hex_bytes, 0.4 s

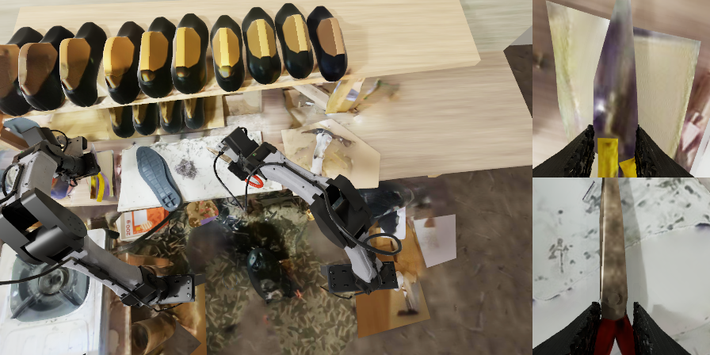R -95 845 308, -36 90 25, 59 1 81, 27. L -583 844 288, -9 97 21, 95 2 30, 31. Camera 878, 0 96 30, 100 0 0

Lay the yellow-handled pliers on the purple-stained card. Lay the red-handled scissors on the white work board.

7BC7F089F7FB8027F7FFF8008008008037FF802FFF
